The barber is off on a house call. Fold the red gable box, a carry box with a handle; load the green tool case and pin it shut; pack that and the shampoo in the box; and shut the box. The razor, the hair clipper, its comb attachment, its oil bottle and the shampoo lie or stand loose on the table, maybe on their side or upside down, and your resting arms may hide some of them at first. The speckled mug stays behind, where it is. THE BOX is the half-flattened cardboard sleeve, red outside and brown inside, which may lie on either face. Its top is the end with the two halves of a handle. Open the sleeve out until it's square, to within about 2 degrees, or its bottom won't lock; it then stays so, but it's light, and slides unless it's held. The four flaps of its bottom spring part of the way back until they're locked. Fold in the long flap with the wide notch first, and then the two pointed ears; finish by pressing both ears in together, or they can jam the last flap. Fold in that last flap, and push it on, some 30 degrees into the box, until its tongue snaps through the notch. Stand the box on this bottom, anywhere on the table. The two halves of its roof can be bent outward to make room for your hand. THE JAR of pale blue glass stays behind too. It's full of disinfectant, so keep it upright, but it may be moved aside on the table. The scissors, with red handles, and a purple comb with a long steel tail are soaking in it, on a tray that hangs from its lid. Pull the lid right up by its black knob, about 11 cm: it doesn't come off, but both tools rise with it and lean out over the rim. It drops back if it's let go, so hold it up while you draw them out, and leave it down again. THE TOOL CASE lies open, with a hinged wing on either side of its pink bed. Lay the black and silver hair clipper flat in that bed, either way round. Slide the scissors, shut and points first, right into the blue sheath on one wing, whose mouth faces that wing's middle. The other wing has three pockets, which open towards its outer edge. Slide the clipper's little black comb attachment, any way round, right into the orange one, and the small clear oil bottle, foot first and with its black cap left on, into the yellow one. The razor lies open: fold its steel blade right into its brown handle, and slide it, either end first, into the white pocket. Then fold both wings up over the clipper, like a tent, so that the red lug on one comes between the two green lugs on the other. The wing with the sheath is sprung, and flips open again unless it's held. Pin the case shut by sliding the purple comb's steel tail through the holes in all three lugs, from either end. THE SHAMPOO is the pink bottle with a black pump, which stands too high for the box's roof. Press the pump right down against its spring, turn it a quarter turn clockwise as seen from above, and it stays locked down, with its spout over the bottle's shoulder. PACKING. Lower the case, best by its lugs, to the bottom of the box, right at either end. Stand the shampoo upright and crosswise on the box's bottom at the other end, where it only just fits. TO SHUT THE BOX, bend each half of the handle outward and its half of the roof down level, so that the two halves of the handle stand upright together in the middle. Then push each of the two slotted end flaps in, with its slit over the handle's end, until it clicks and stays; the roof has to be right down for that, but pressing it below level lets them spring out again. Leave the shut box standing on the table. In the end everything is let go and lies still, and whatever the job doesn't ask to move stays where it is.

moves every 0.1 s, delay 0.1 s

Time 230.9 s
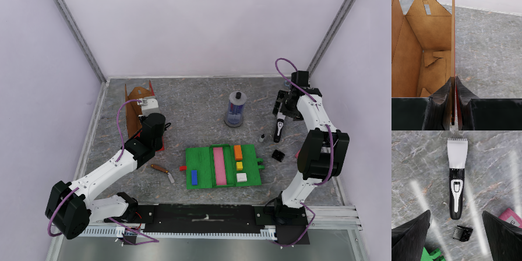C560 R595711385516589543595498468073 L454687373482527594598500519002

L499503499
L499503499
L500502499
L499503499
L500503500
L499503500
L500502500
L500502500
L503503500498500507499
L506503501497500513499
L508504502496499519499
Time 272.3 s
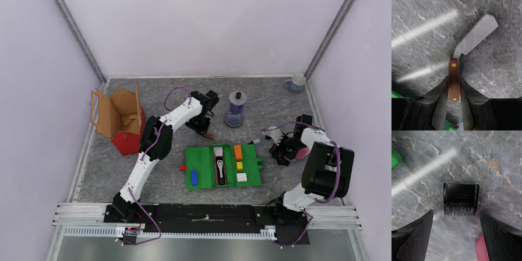C560 R591739346472594518555501583065 L502740378486599504544503590014

R502499502501500499487 L499501499499500501507
R501499502501500500490 L500500500499499500506
R501499502
hold
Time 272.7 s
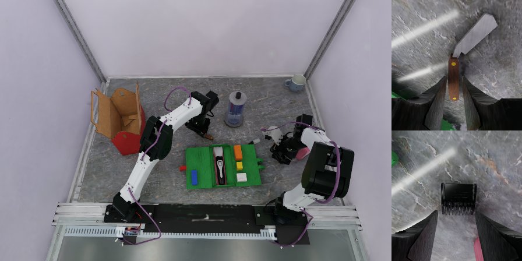C560 R592739346472594519555500583052 L502740377486599504544503590021

hold
hold
R500499501500500500482 L500501501500500500520
R500499500500500500482 L499502499500500501520
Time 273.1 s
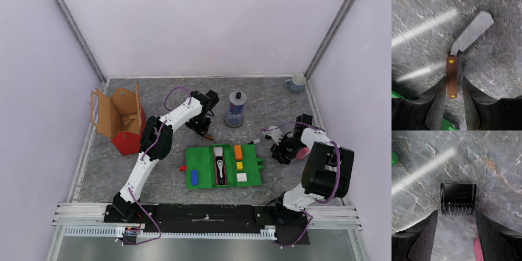C560 R592739346472594519555500583048 L503739378487599505544501590025

R500499501500500500487 L498503498499500501515
R500499501500500500492 L498503498
R500499501500500500492 L498503498
R500499501500500500492 L498503498
L498503499
L498492499
R500499501500500500475 L498480499
